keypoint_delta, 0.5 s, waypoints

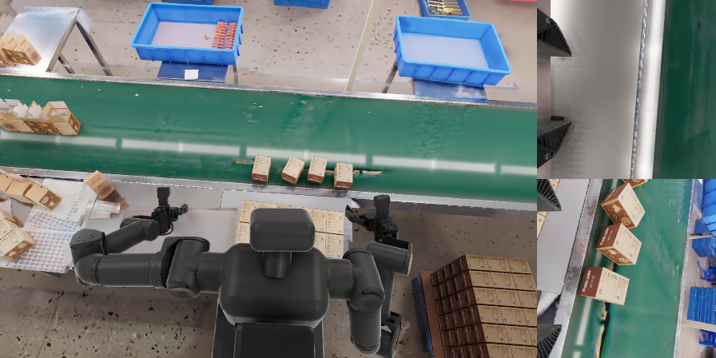R 381 1135 537, -17 58 80, 98 0 20, 108. L -403 1335 606, 0 78 62, 100 -1 1, 71. Camera 1343, 1 87 49, 100 -1 0

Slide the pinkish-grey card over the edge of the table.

L496504463496502496505502497
